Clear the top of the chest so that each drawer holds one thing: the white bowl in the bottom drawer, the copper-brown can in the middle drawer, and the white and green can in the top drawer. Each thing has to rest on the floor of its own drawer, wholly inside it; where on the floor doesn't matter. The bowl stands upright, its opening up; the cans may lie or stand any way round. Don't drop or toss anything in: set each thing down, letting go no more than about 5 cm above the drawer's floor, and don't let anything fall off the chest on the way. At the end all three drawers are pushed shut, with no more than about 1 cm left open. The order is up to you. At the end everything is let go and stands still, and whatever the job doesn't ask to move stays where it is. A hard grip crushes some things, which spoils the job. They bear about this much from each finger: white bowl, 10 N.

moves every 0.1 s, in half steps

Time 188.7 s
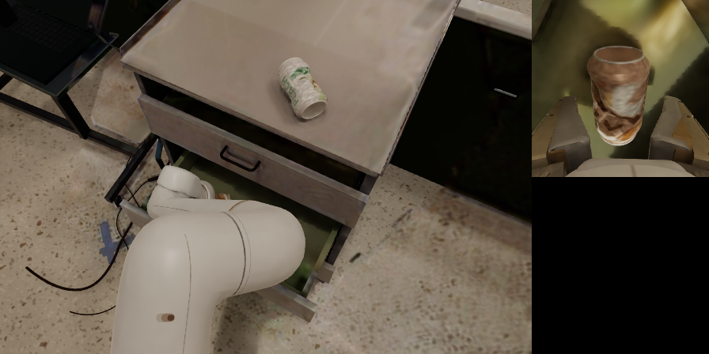C559 R462736366512592536516534407087e487607286

R501472488
R498472488
R499478489
R499478489
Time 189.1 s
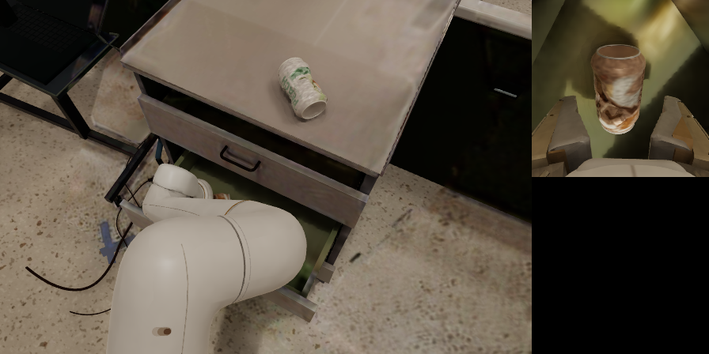C559 R461731364512592536516534407087e487603283

R497474486
R494472485
R494472485
R494474485502500499500
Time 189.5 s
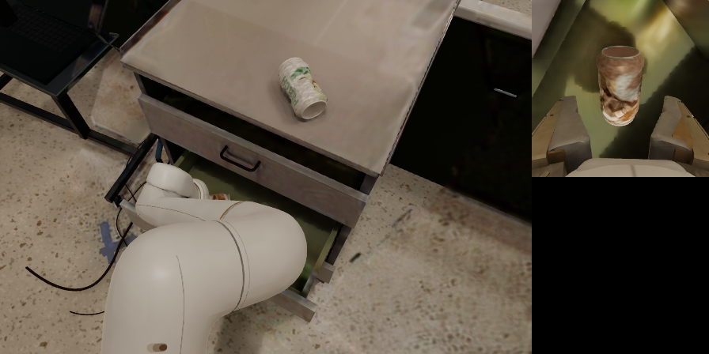C559 R459726361512592536516534407087e487599280

R494472485
R496472484
R497472486
R499482489
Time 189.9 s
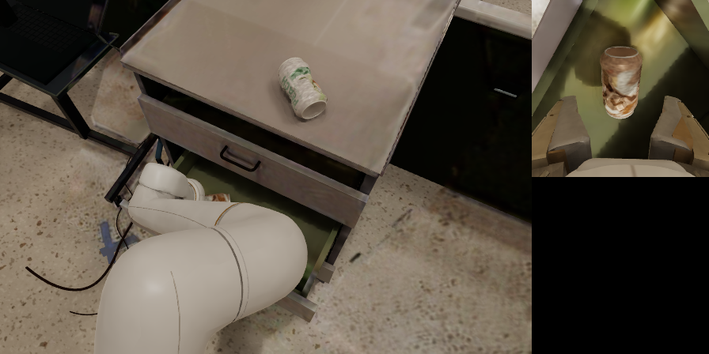C559 R458721359512592537516535408087e487596276

R493484488504500498500
R489484483505500497500
R486480482504500495500
R488480482504500495500
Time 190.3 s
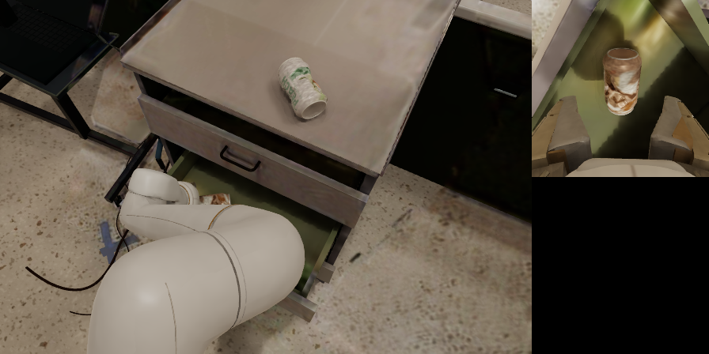C559 R455718356514591540516538409087e486593274

R483480482505498497500
R483480482505498497500
R486480482504498495500
R491486487
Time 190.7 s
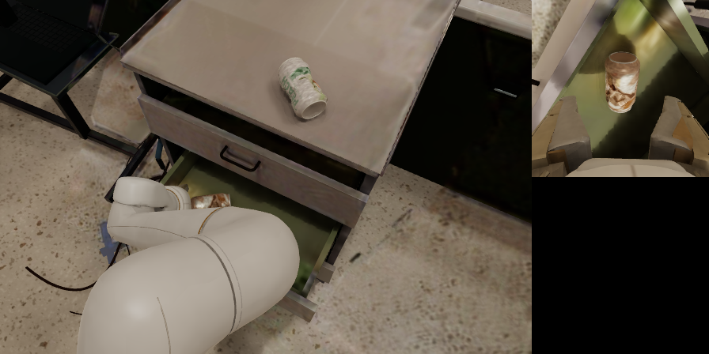C559 R452715353516589543518540410087e485591272

R489488483504500498500
R484490479505500497500
R483490477
R483490477503498496500
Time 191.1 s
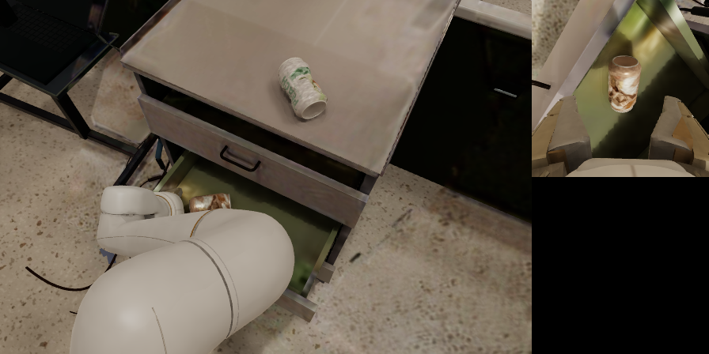C559 R449713349517588545519542411087e484589270

R483490477504498495500
R482490478505498497500
R482490478505498497500
R486492482
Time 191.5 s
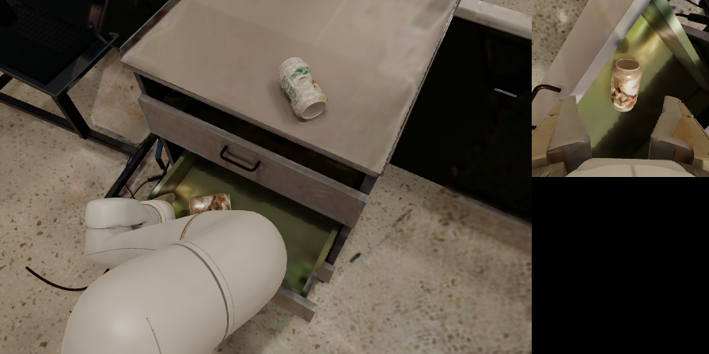C559 R446711345518586548521545413087e483587269

R486496482503498496500
R484498479504498495500
R481498476
R482498475504498498500
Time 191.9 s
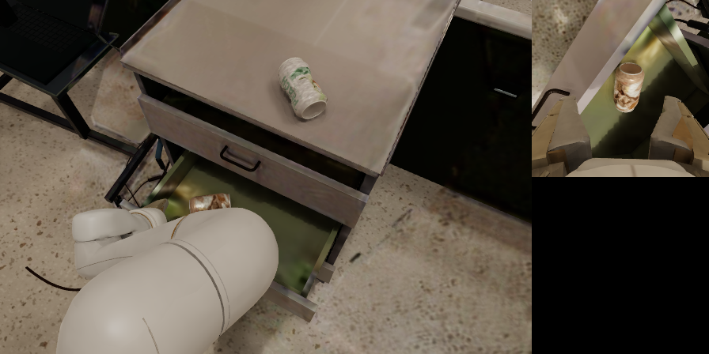C559 R442711341519584551522547414087e482587270

R482498475505498497500
R482500475504498495500
R481498476505498497500
R486498482
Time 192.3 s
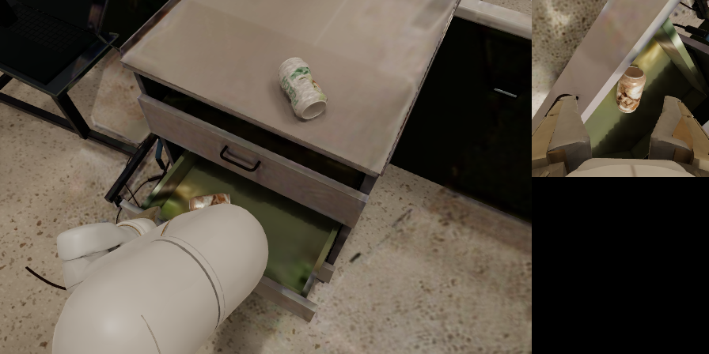C559 R439711336520582554523549416087e480587271

R490508485503498496500
R490516485506498494500
R486524482504498495500
R488526482504498495500
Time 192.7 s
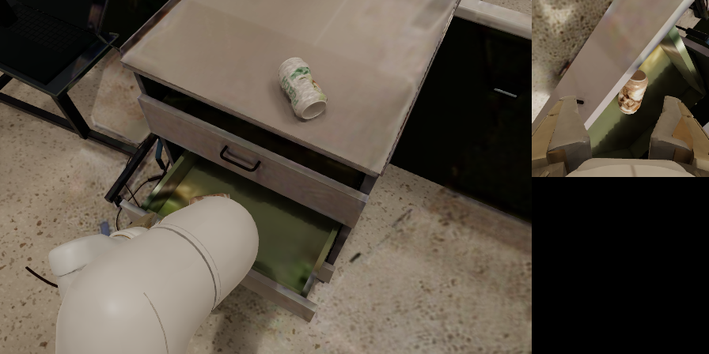C559 R437714333522579557525552418087e478590275

R487524484505496497500
R486526482504496495500
R489524483504498495500
R492528489504498498500
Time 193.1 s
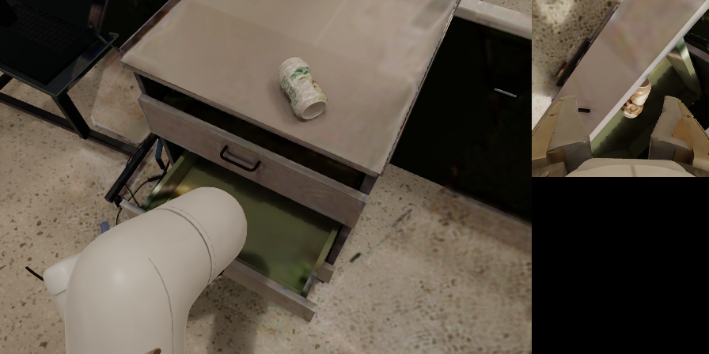C559 R435719331523576561528555421087e476595282

R498530496503498496500
R501532497503498496500
R501532497503498496500
R503532496503500496500
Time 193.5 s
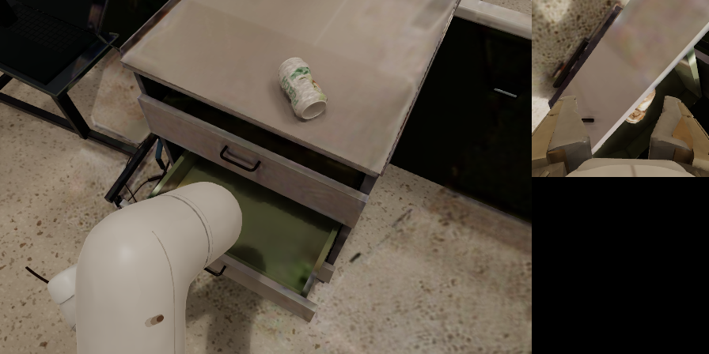C559 R435725331524574563529556423087e473600289

R501530497505500497500
R501530497e473522535
R503526496501498497500e472512528
R500520500
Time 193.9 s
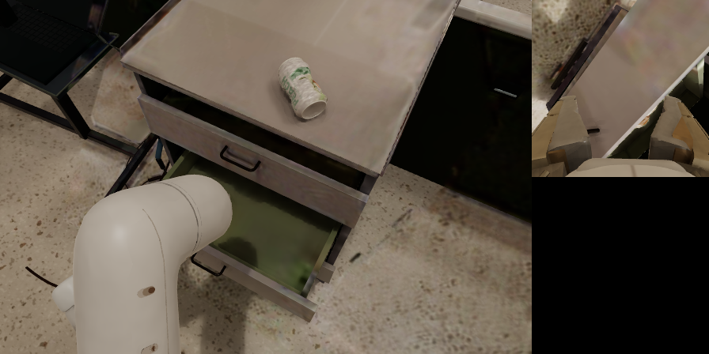C559 R435730331525572565530558424087e469605295

R502520499503498496500
R502520499
R501520497501500497500
R502516499e469508523
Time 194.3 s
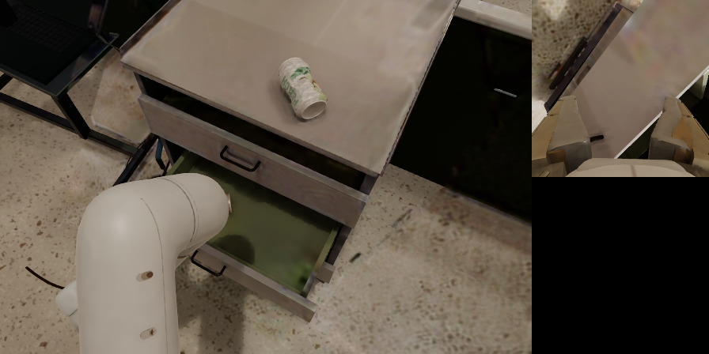C559 R435734331526570566531559425087e467609299

R500514500504500498500e467504522
R500510500
R502512499
R502510499
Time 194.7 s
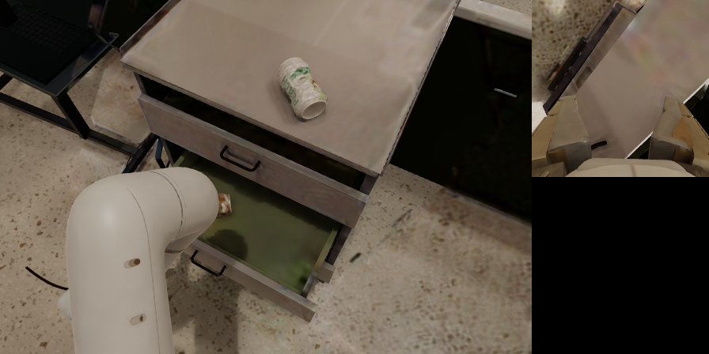C559 R435736331526569567532559426087e463610303

R502510499502500499500e472502515
R501510502e466500518
R498508501501496497500
R502508499
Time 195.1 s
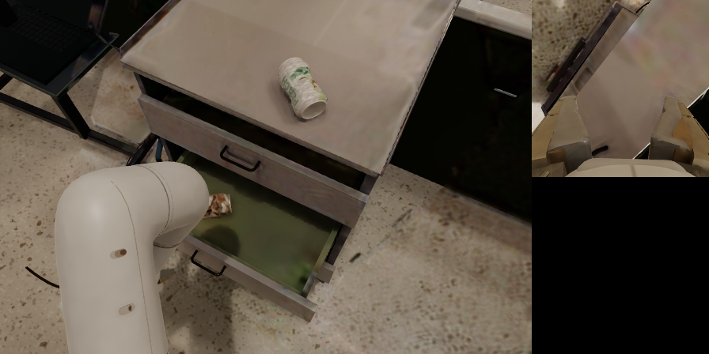C559 R435738332526568568533560427087e458611305

R504510498501500497500
R502510499e470506516
R500510500e466504516
R498508501502498499500
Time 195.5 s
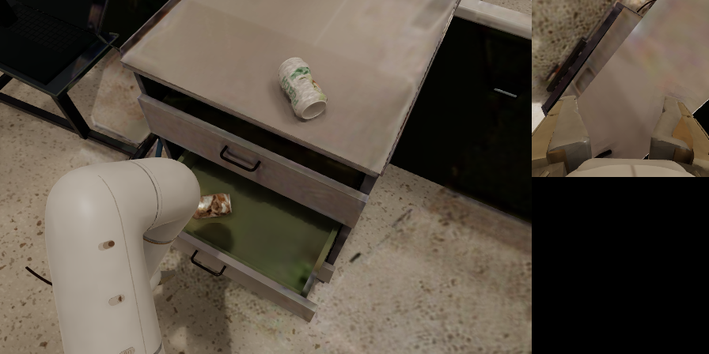C559 R435740332527568569533561428087e454612308

R502508499
R503506496
Re479498507
Re479496507
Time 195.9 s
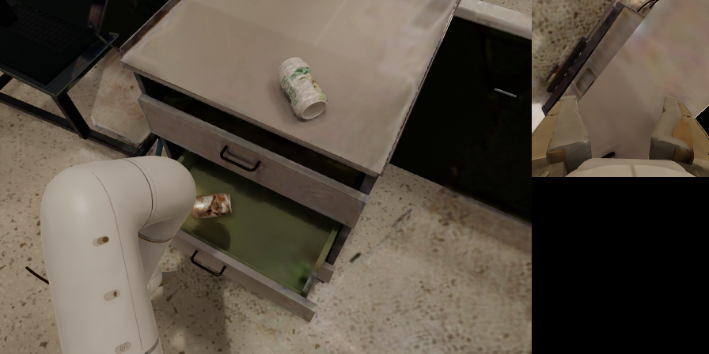C559 R435741332527567569533561428087e452613309

hold
hold
hold
R506500511502500499460
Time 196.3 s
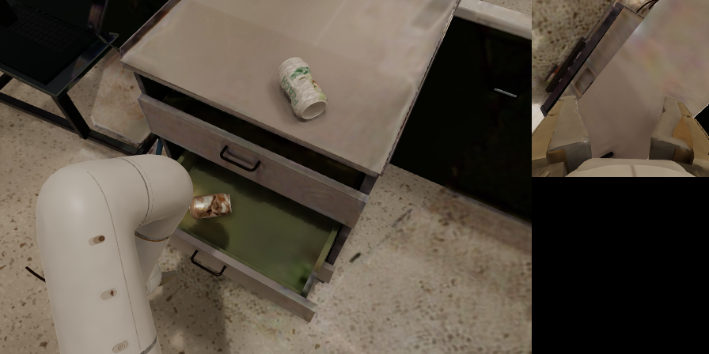C559 R436741332527567569534561428080e451612309

R510500519502500499460
R513500525500500500467
R514498526500500500486
R514496526e489484497
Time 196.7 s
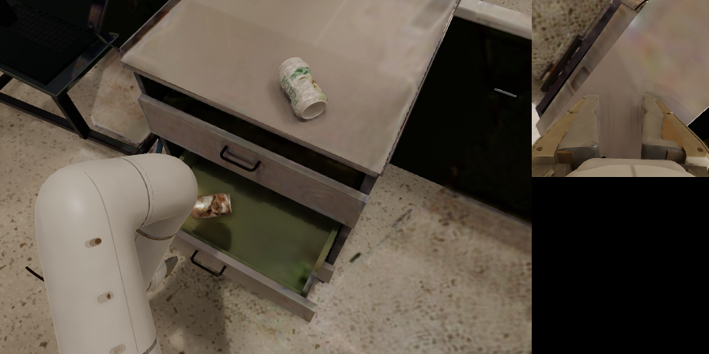C559 R438741336526567569534561428041e452611308

R514498526e488484499
R513496529
R517496532
R516496530
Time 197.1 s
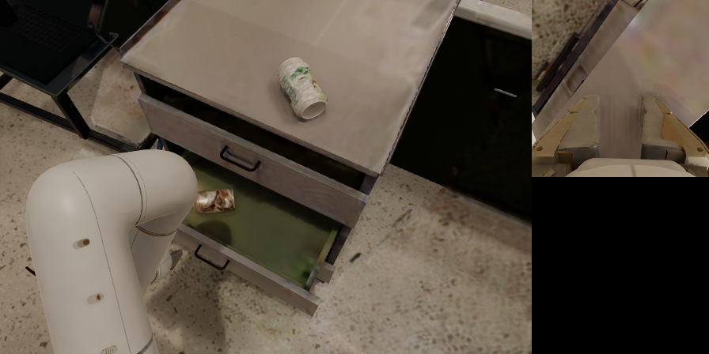C559 R441742341526567569534560428040e452609308

R516494530
R519494531
R519496531
R519496531
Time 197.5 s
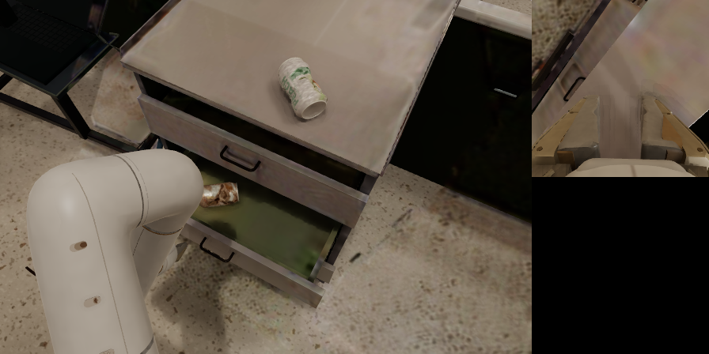C559 R443742346526567569534561428040e453608307

R519496531
R519496531
R519494531
R519494531
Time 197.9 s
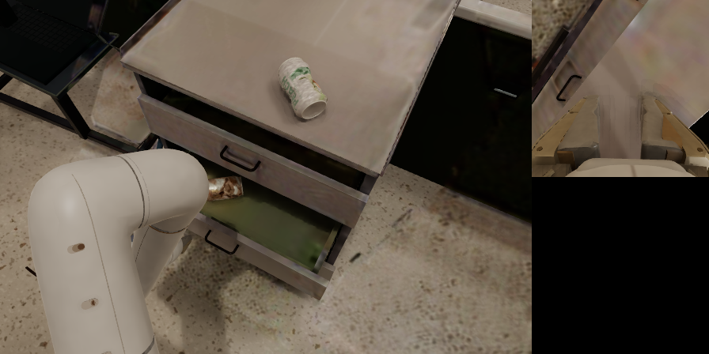C559 R446742352526567569534560428040e454607306

R513494520
R514494522
R516498526
R521496532
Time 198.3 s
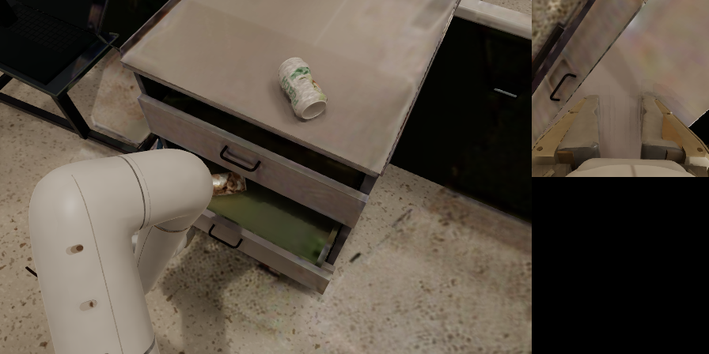C559 R448741356526567569534561428040e455606306

R520496530
R520498528
R520498530
R520498530
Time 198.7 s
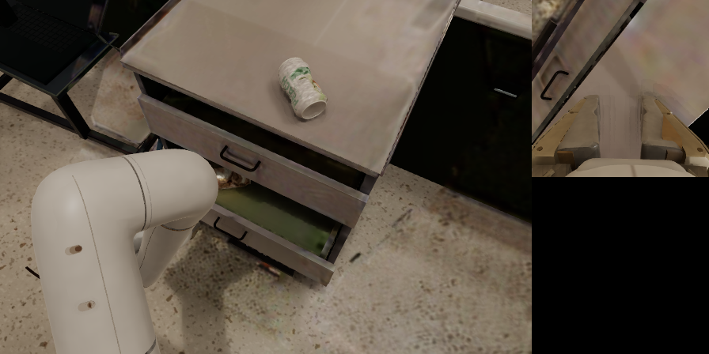C559 R451741361526567569534561428040e456606306

R515496519
R515496519
R515498524
R520496530
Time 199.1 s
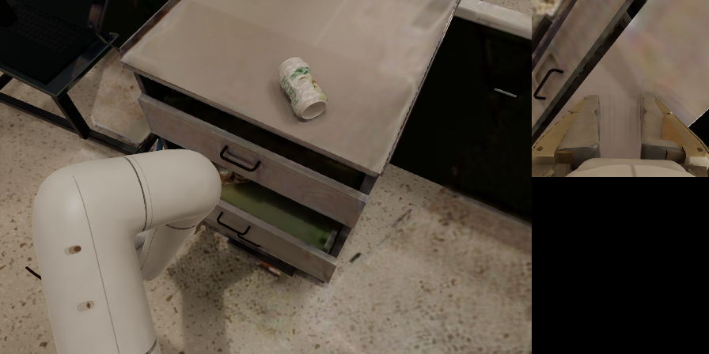C559 R453741365526567569534561428040e457606305

R520496530
R520498530
R520498530
R522498529
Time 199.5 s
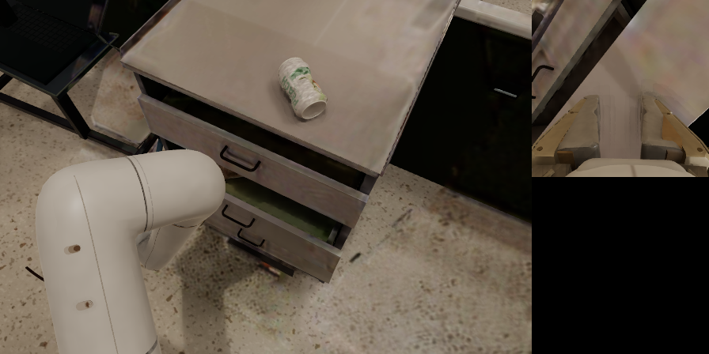C559 R456741370526567569534561428040e458607306

R515498519
R515498519
R517500523e512506498
R520496528e514506497
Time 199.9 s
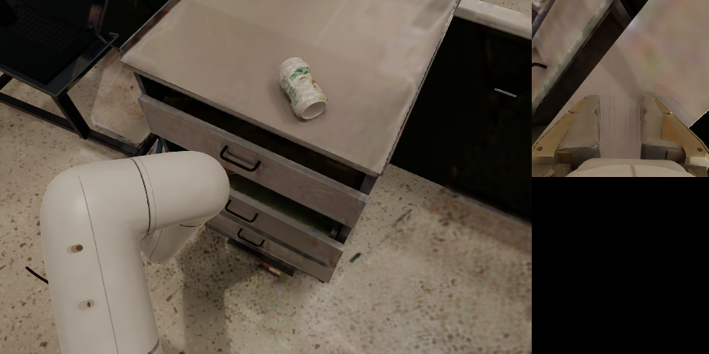C559 R458742374526567569534561428040e459607306

R520496525
R518498522
R515498515
R511498508
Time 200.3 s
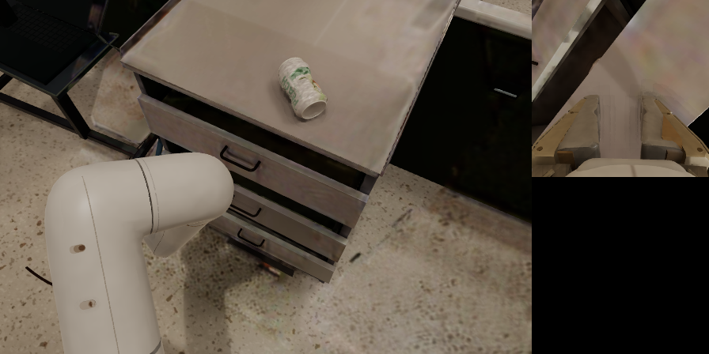C559 R460741377526567569534561428040e460608305

R504490495503502501500
R502480487504504503500
R500476482504504503500
R499476480505502504500
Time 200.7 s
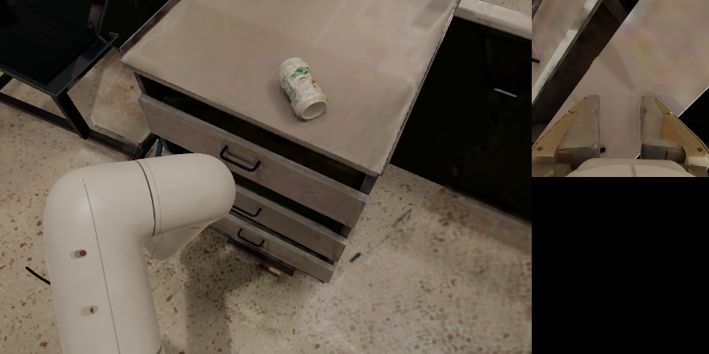C559 R460738375526566570532563429040e461605303

R500480482
R503480485504504503500
R500478484505504504500
R500476482505504504500
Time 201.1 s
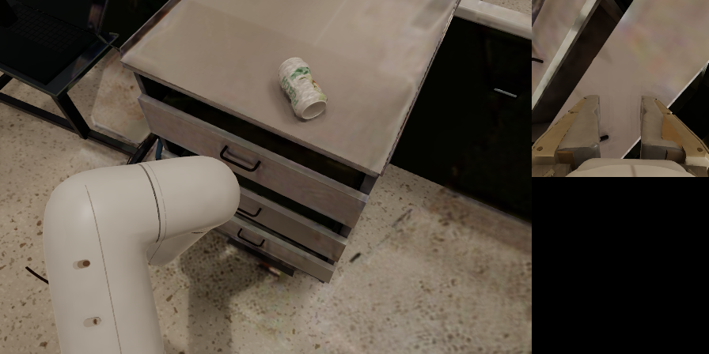C559 R460734371526565572528566430040e464602300

R501474481506504503500
R500476482505502504500
R500478482505502504500
R500476482505504504500
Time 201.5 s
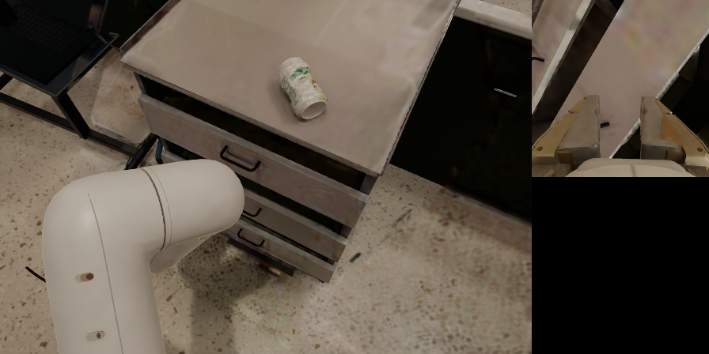C559 R459729367525563573525569432040e466599297

R500476482505504504500
R501482488
R503482489504502503500
R507476487504504503500
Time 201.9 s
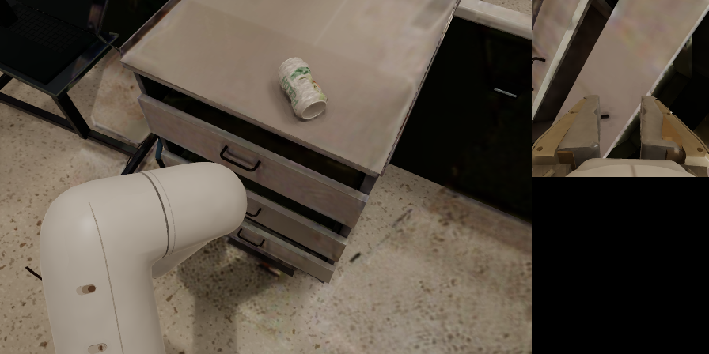C559 R459725365525562574522571433040e468596293

R510472488504504503500
R505472488505502504500
R507472487505504504500
R507472487506504503500
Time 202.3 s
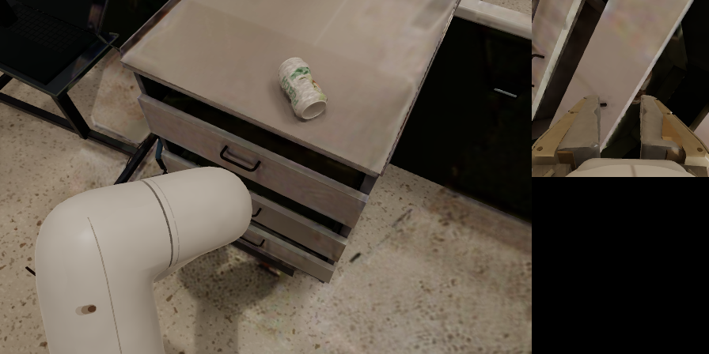C559 R460720362525561575518573435040e470593289

R507472487506504503500e520486474
R507474487505502504500e521486471
R509480491
R508480494504502503500
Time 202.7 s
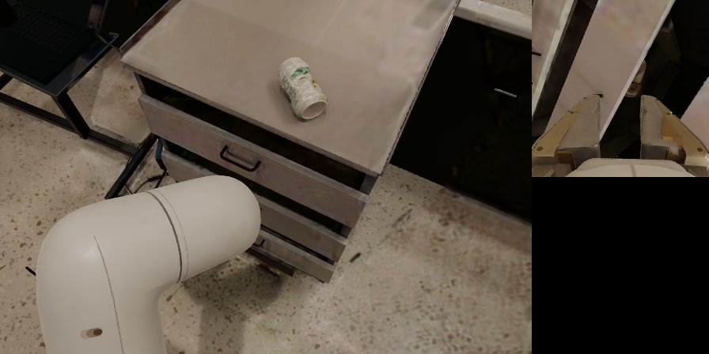C559 R461715360525559577516576437040e473590284

R508476494505504504500
R511472492505504504500
R511472492505504504500
R511472492505504504500
